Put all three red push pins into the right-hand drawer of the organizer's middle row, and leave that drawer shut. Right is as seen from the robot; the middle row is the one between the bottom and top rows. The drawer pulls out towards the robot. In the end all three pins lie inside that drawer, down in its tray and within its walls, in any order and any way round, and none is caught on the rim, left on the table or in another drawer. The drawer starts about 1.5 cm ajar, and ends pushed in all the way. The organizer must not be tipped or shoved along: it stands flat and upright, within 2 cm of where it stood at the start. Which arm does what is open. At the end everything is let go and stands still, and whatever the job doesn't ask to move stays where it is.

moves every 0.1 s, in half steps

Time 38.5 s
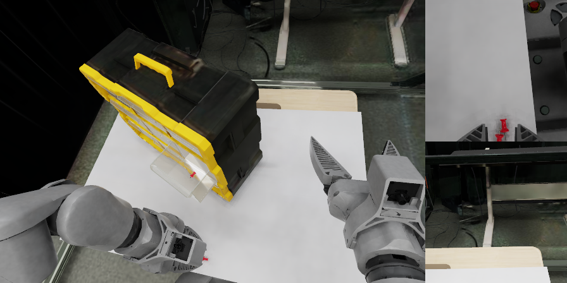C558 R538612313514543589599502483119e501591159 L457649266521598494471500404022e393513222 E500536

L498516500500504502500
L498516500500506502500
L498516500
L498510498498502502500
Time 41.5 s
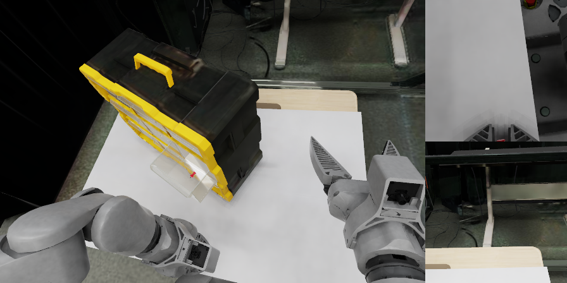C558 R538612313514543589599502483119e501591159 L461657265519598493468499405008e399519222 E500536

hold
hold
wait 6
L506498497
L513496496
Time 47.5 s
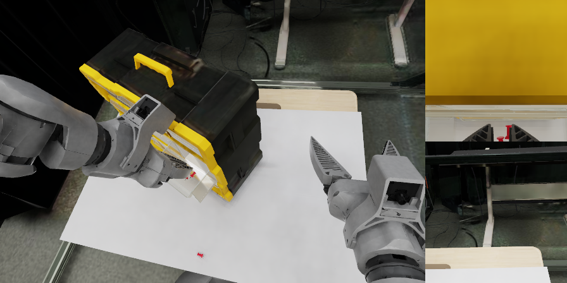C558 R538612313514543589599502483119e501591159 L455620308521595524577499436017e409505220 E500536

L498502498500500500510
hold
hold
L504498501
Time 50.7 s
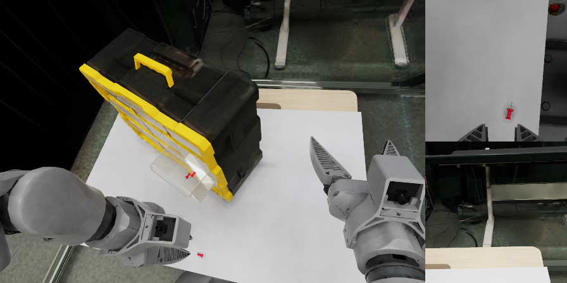C558 R538612313514543589599502483119e501591159 L453638270519598498487501401022e392502220 E500536

L507558483499516504500
L500548490499512506500
L499542492499510506500
L499534492499508504500
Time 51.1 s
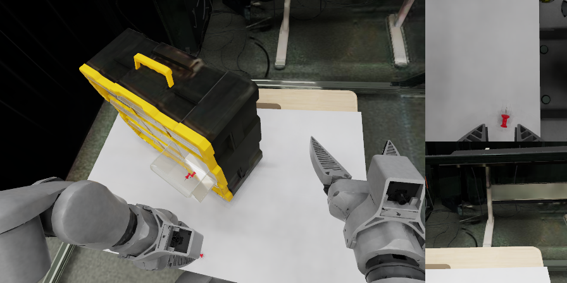C558 R538612313514543589599502483119e501591159 L454646268515599497479500402022e397507221 E500536

L499528492498506502500
L497524494500506502500
L497522494500506502500
L497520496
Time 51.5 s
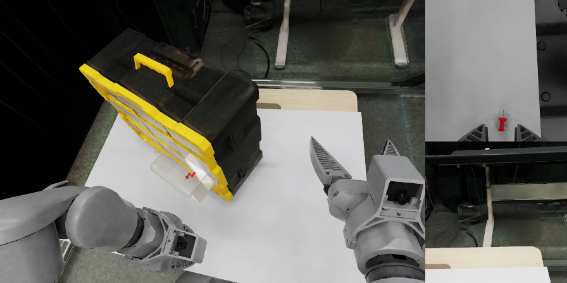C558 R538612313514543589599502483119e501591159 L454650268514599496475500403022e399510222 E500536

L497520496499504504500
L495520497499504504500
L499516494
L497510494
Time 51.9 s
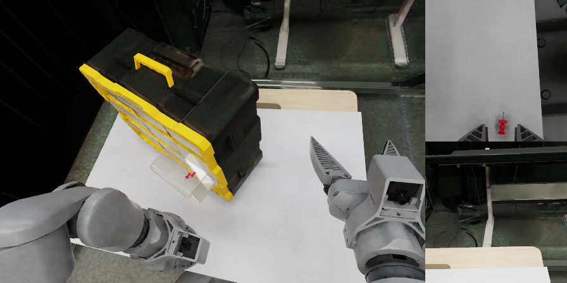C558 R538612313514543589599502483119e501591159 L454652268513599496474500404022e401511222 E500536

L495506497
L496506499
L496506499
L497504496
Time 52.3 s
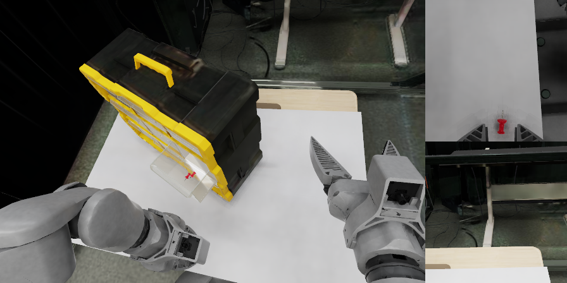C558 R538612313514543589599502483119e501591159 L454653268513599496474499404022e401512222 E500536

hold
hold
L506508497
L513512496
L515512495
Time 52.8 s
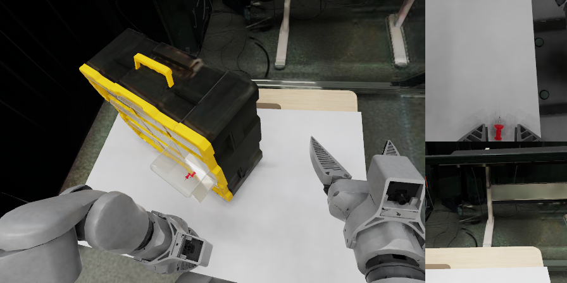C558 R538612313514543589599502483119e501591159 L455654267512599495473499404022e402513222 E500536

L516508497
L508504499
L504506501
L502510502
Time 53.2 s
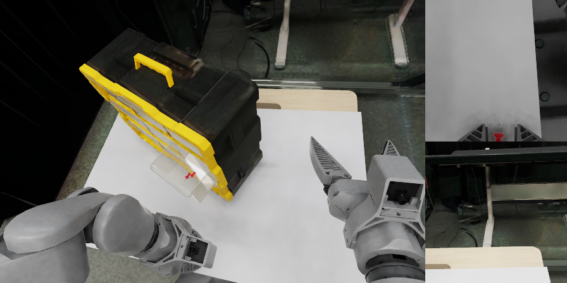C558 R538612313514543589599502483119e501591159 L456656266512599495473499404022e403514222 E500536

L502508502
L504506501
L504506501
L502504502
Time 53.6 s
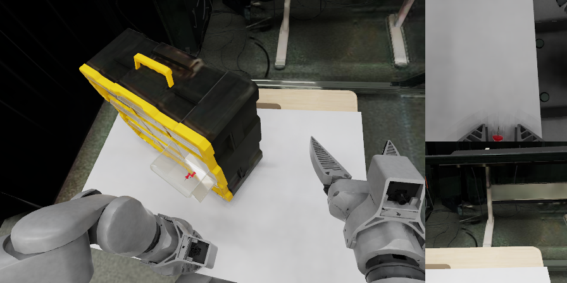C558 R538612313514543589599502483119e501591159 L456657266512599495473499404022e404515222 E500536

L502502502
L503500504
L503500504
L503500504
L503500504
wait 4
L503500504502502500486
L503500504502502500486
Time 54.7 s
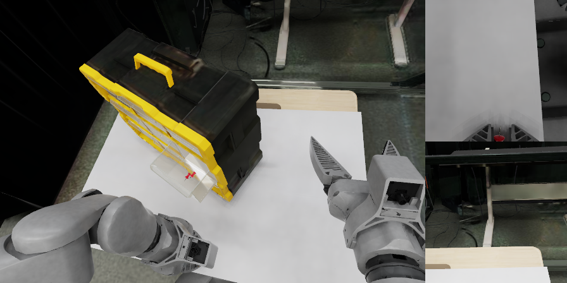C558 R538612313514543589599502483119e501591159 L456658267512599496473499404010e404516222 E500536

L502500502502500500496
hold
hold
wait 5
L500472500
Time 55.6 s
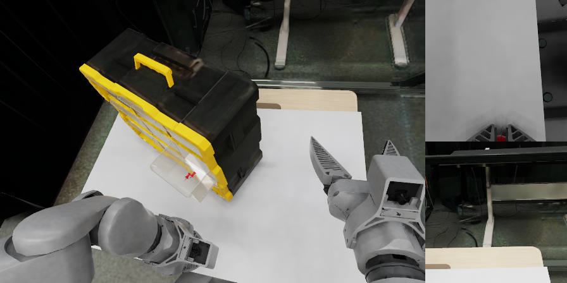C558 R538612313514543589599502483119e501591159 L457657266512599496473500404007e403514222 E500536

L500444500
L494408511499486496500
L489388520499474492500
L483392529501466492500
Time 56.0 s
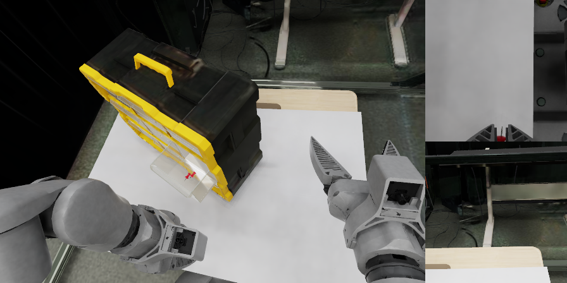C558 R538612313514543589599502483119e501591159 L456641268516599496484499401007e396504221 E500536

L481404530501462492500
L478410528501462492500e437464488
L478410528503462491500e437468487
L473416523501460494500
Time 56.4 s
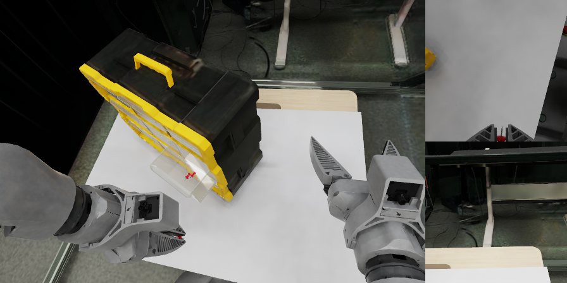C558 R538612313514543589599502483119e501591159 L453623273522597502511499401007e385496218 E500536

L476414526501462494500
L478412528503462491500
L478412526505462491500e450478480
L481418530503462493500
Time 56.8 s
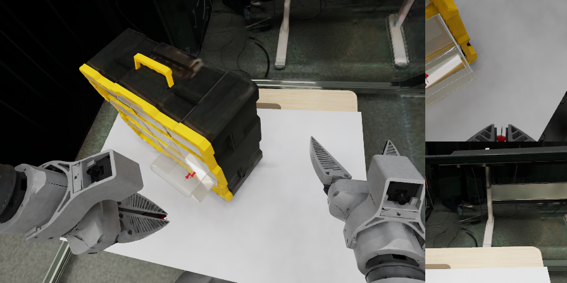C558 R538612313514543589599502483119e501591159 L450605278527596510538499407007e377491215 E500536

L481428532503462495500
L494444548504464497500
L506458560502464498500
L511476539502478498500e541478501
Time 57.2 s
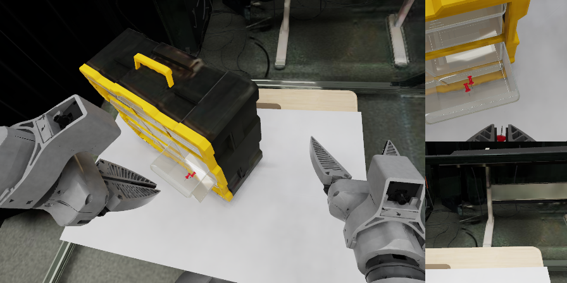C558 R538612313514543589599502483119e501591159 L449595287525595518560499420007e380489215 E500536

L517494538500482500500e558482504
L531480564504478499500
L538488569502476500500
L533522553500480500500
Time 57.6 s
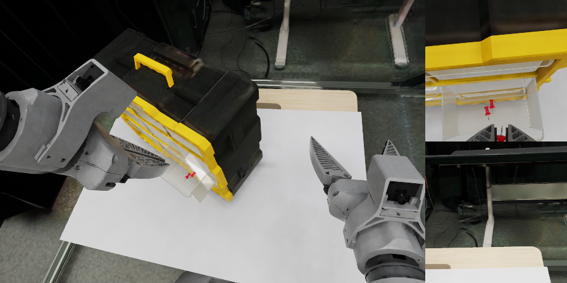C558 R538612313514543589599502483119e501591159 L453593298523595523571500429007e392488216 E500536

L531546541498484500500
L523548530498486500500e582532504
L515558516500494500500
L515556507
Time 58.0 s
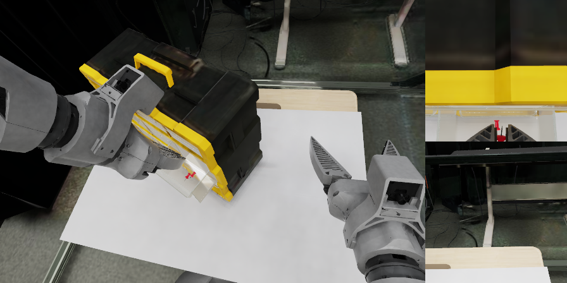C558 R538612313514543589599502483119e501591159 L458604305521595525577500436007e405495218 E500536

L506558499
L502538498
L500530500
L500532502
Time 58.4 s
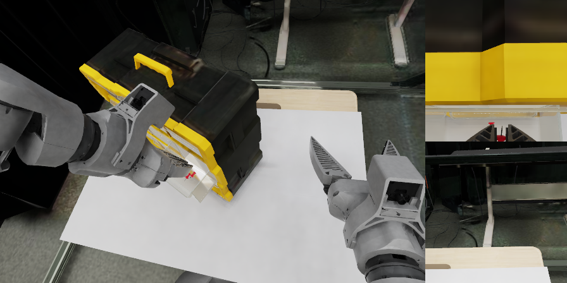C558 R538612313514543589599502483119e501591159 L459612305521595524577499436007e406499219 E500536

L498532502
L498526502
L500520500
L500516500
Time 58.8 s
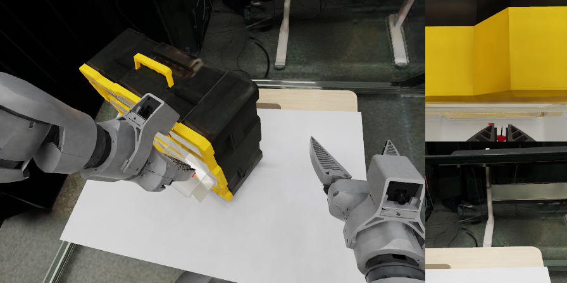C558 R538612313514543589599502483119e501591159 L459617305521595524577499436007e407502219 E500536

L498514502e512506500
L498514502e512506500
L509506503
L508504501
